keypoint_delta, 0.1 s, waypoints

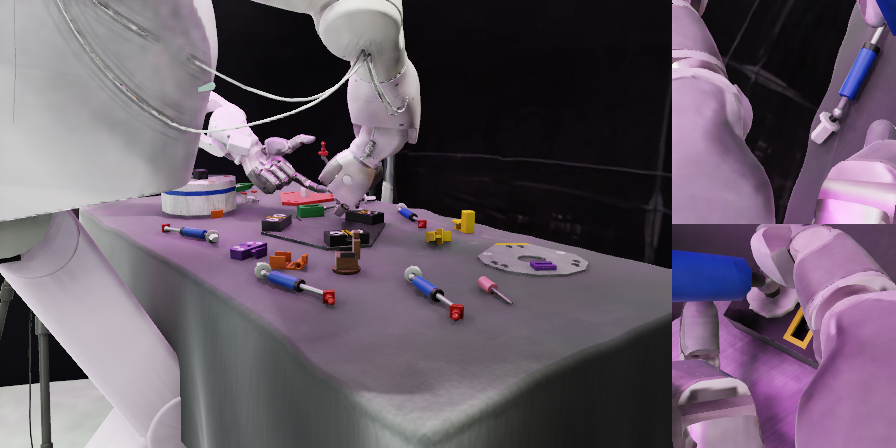R 32 209 1194, -1 32 95, 85 -49 18, 29, tips -50 -78 196, -47 -113 195, -27 -78 95, -8 -80 90, 11 -87 79. L -50 154 1238, 75 -8 -65, 20 97 11, 95, tips -65 40 193, -69 156 194, -30 81 94, -8 84 90, 10 90 79. Camera 267, 0 22 98, 100 0 0

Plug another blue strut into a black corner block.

R509485460483518487487512500t500500500i500500500 L501500500499500499499500500
